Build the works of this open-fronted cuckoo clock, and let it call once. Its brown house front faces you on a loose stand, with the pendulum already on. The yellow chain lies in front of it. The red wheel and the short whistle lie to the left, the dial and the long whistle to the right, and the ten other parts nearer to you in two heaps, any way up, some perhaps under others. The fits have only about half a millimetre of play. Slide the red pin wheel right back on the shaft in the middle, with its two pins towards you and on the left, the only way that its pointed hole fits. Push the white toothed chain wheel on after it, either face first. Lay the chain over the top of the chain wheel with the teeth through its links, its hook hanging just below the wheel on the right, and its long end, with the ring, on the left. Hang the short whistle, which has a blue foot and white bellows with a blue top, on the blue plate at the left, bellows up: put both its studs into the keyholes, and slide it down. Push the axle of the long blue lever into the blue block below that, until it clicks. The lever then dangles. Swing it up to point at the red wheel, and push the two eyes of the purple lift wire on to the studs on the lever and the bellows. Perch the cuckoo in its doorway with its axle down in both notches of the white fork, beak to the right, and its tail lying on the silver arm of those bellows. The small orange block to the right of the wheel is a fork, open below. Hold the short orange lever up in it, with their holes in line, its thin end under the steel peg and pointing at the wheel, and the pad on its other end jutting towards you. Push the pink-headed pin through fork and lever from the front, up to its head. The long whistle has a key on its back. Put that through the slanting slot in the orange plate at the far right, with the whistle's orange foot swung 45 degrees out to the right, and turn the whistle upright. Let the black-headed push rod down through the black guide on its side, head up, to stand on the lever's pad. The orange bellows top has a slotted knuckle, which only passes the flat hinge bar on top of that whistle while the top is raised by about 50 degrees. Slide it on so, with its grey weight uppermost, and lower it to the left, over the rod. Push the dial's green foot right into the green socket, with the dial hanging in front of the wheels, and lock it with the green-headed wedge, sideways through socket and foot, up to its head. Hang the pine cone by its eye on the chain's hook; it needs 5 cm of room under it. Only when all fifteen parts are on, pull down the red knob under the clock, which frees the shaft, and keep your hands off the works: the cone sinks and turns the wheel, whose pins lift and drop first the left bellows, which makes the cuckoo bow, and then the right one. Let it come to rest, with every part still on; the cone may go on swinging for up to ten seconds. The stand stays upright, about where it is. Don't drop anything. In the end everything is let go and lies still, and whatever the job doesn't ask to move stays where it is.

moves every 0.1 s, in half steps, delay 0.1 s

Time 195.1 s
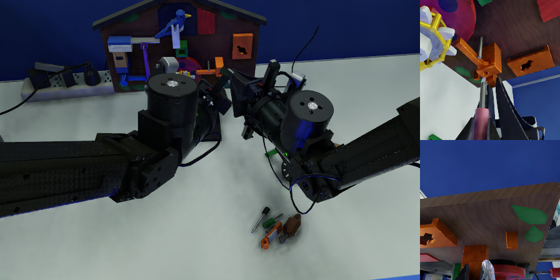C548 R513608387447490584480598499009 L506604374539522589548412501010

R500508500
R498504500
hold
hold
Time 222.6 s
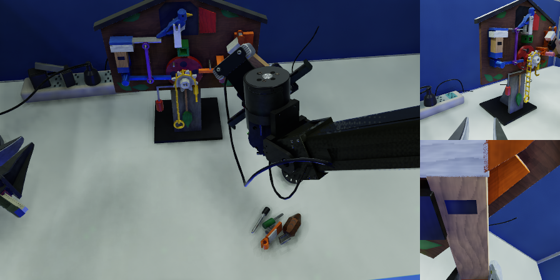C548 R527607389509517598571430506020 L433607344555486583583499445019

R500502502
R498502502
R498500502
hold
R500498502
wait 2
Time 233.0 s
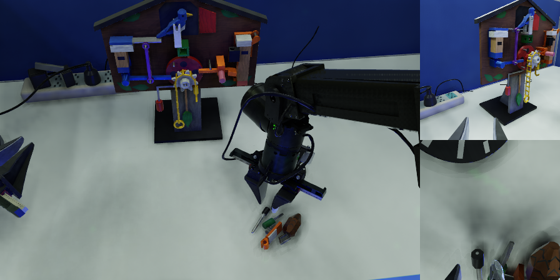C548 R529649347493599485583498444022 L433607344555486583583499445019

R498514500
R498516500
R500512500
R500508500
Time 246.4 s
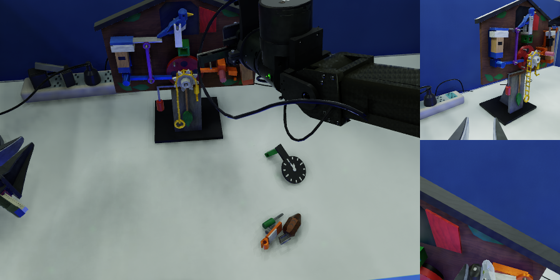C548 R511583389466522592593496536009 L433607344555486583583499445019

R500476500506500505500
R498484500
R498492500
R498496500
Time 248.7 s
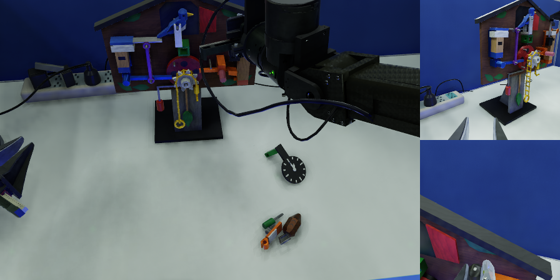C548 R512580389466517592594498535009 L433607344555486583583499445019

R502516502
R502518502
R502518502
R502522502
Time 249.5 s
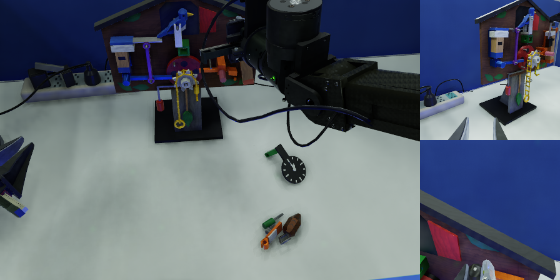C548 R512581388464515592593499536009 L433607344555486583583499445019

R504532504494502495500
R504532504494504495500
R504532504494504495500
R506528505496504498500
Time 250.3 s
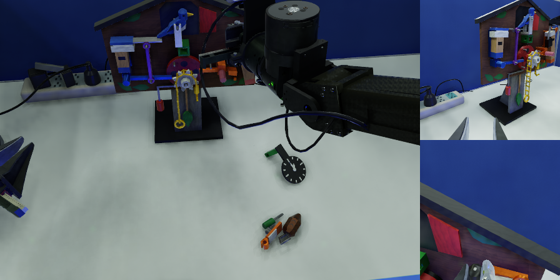C548 R512583388464515592593499537009 L433607344555486583583499445019

R506526505494504495500
R506526505494504495500
R506526503494504495500
R506522503494502495500
R506522503494502495500
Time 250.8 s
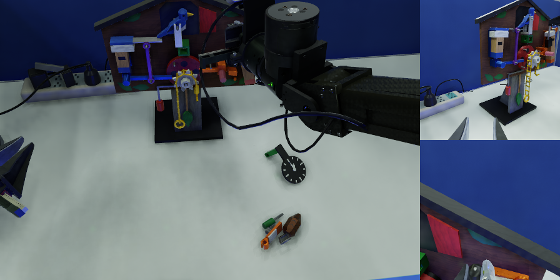C548 R512583389464514592593499537009 L433607344555486583583499445019

R506520501494502495500
R504518500494502495500
R504518500494502495500
R506516501494502495500
R506516501494502495500
R504512500496502496500
R504510500
R506506501
R506502501
R504498500
R504494500498502500500
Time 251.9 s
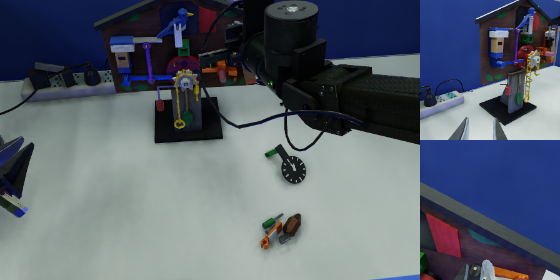C548 R511583389464516592593499536009 L433607344555486583583499445019

R504490498
R504486498
R504484498
R504480498504502500500
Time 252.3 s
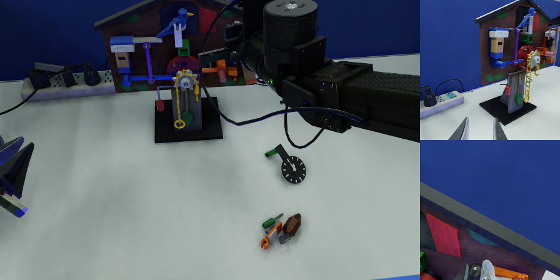C548 R511583389464517592593499536009 L433607344555486583583499445019

R504476498
R504474498
R504474498
R504472498506502503500
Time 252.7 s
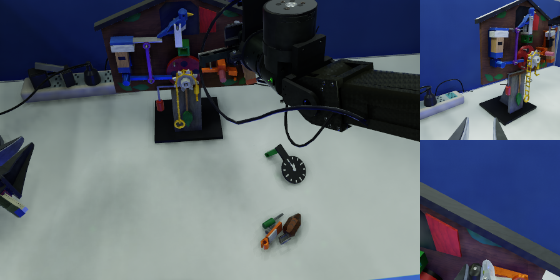C548 R511583389464518592593498536009 L433607344555486583583499445019

R504472498506502505500
R504472498506502505500
R504472498506502503500
R504474498506502503500
R504474498506502503500
R504474500506502505500
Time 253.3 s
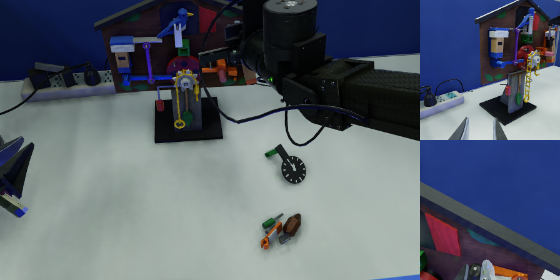C548 R512583389465518592593498536009 L433607344555486583583499445019

R502476500506500505500
R502478500506500505500
R500482500506500503500
R500486502
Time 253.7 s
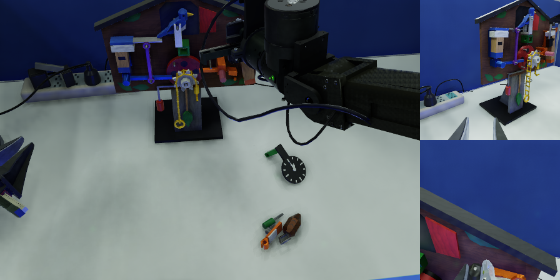C548 R512581389466516593594499535009 L433607344555486583583499445019

R498494500
R496500500
R496500500
R494502497
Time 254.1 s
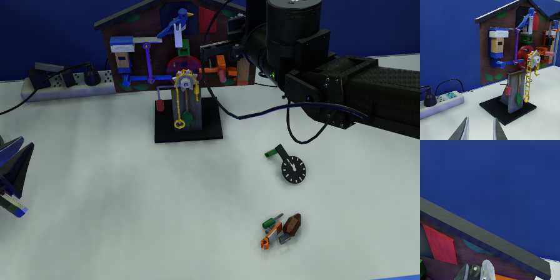C548 R513579389466515593594499534009 L433607344555486583583499445019

R494504497
R494504497
R494504497
R496502498
R496502498
R496502498
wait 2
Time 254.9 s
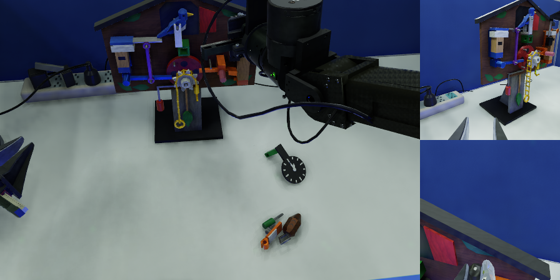C548 R513580389466515593594499535009 L433607344555486583583499445019

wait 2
R498498500498500498500
R498496500
R498496500
R500496500498500498500
R500496500
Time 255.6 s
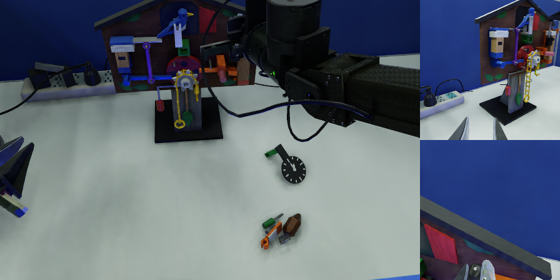C548 R512580389466517592594498535009 L433607344555486583583499445019

R500498500
R500500500
R502500502
R502502502
R502504500
R500504500
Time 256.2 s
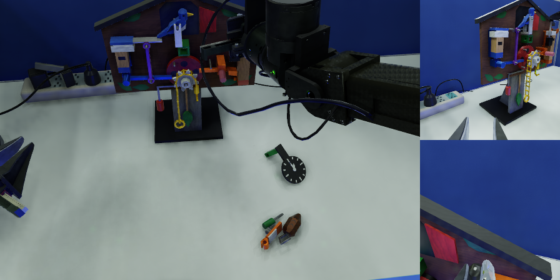C548 R512580389466517592594498535009 L433607344555486583583499445019

R500506500
R502508500
R502508500
R502508502
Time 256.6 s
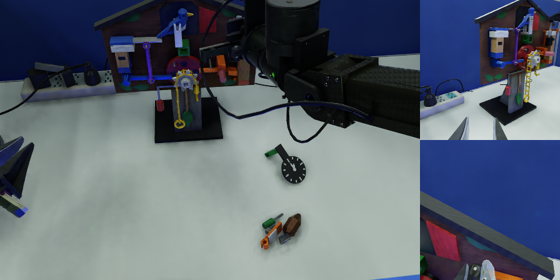C548 R512581388465517592593498536009 L433607344555486583583499445019

R502508502
R502510502
R502512502
R502514502
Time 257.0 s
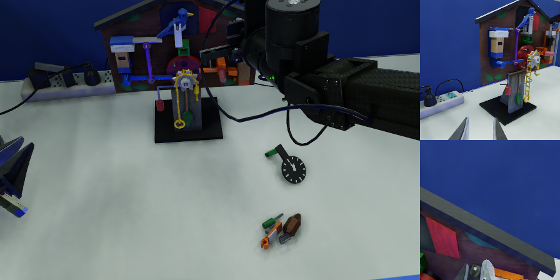C548 R512581388465517592593498536009 L433607344555486583583499445019

R502516502
R502518504
R502520504
R500520504
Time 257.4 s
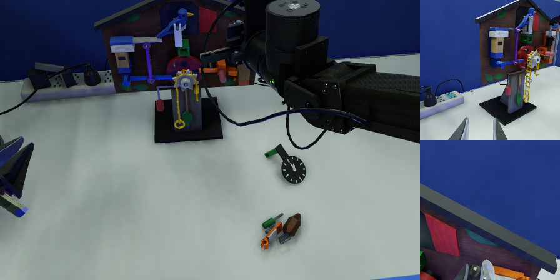C548 R512583388465517592593498536009 L433607344555486583583499445019

R500518504
R500516502
R502516502
R500512502
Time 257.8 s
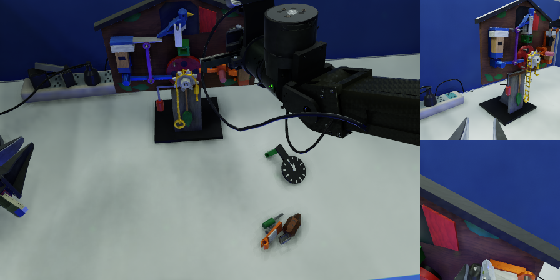C548 R512585388465516592593498536009 L433607344555486583583499445019

R500512502
R500514502
R502512502
R500512502
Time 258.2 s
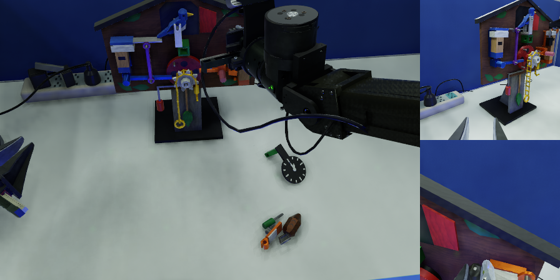C548 R512585388465516592593498536009 L433607344555486583583499445019

R500512502
R502510502
R502508502
R500506502
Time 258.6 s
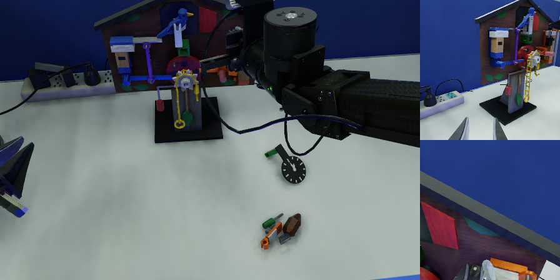C548 R512586389465517592593498536009 L433607344555486583583499445019

R502504500
hold
hold
R500496500
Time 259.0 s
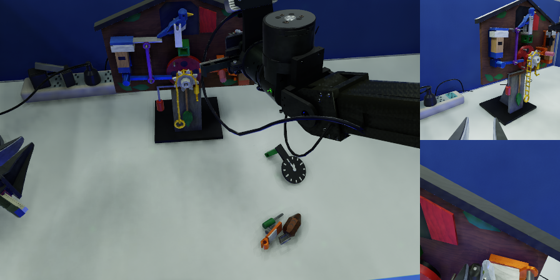C548 R512587389465517592593498536009 L433607344555486583583499445019

R500496500
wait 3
R500498500500500500514
R500498500500500500506
hold
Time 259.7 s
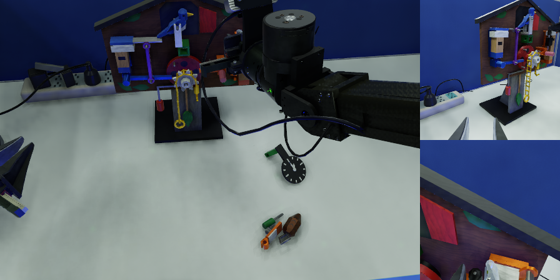C548 R512587389465518592593497536019 L433607344555486583583499445019

hold
hold
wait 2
R500498496 L509504509494502495505
R503498492 L516508520489504493505
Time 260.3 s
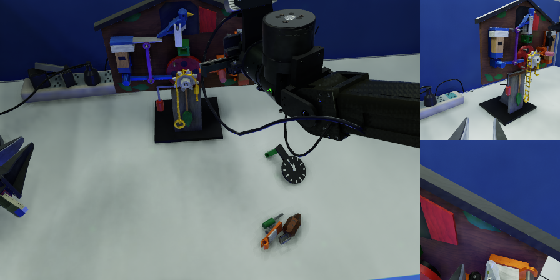C548 R512587389465518592593498536016 L433607345555486583583499445020

R510498483 L538518540475506487500
R515500475500500502500 L555526554465508484500
R534510483501496506500 L581540556453510483500
R551518493505494511500 L595548552447510487500
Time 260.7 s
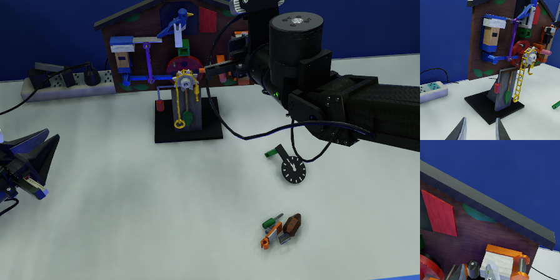C548 R516587385465517592593498536016 L444611353559497580578480441022

R580528506509490515500 L609550535442512492500
R593534511512486519500 L613552519442512498500
R604534505516484520500 L615550496443512506500
R605530491518482518500 L615548477445514510500
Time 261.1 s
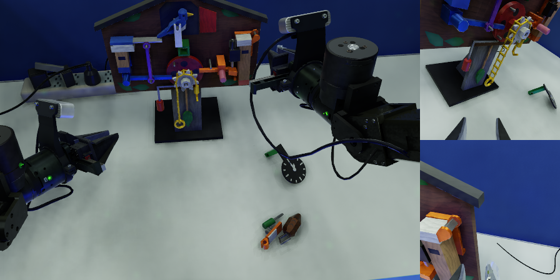C548 R536596387459510591591505540016 L467619358566523571573459445022

R604528468519480514500 L610544467448514519500
R601526454519480512500 L606542463449516523500
R591526433518478506500 L602540468451518529500
R585524418518478502500 L597542476452520533500
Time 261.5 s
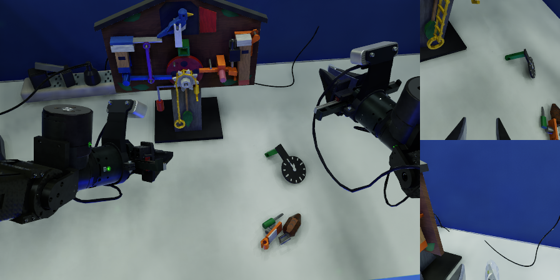C548 R558602380451497587587507549016 L489624353569552551573452451022

R567522414516480500500 L593544475456522538500
R553518415514482497500 L593544473458524542500
R529514433508486497500 L585542458459528544500
R515510451504490496500 L576538441461530546500
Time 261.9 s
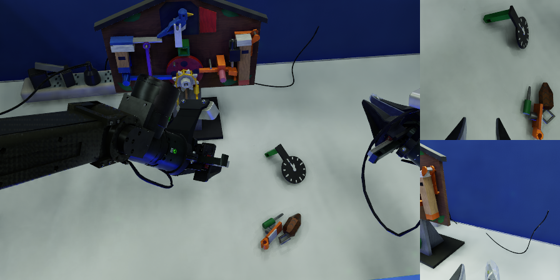C548 R571606365443490581582501558016 L509631350558578524576458451022

R503506474502494498500 L564532422463532549500
R499502488 L555528409465534551500
R499502494 L536522407469532547500
R498506496 L519518409473530544500
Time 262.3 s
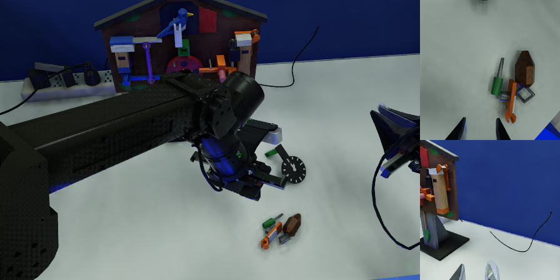C548 R571606363441490580580499559016 L523636337535594496575469442022

R498504496 L503510432481522532500
R498506496 L495504449486516523500
R498506498 L490498475493508513500
L491498489497502508500
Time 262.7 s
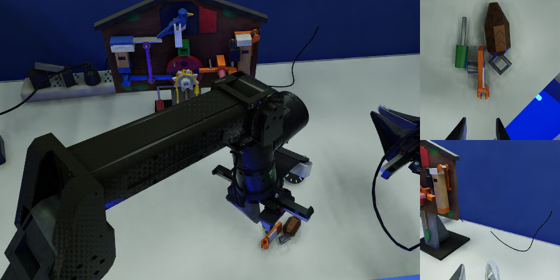C548 R571606362441490580580500560016 L525637328520597485573475436022

L494498495
L496498496
L497498494
L497498494
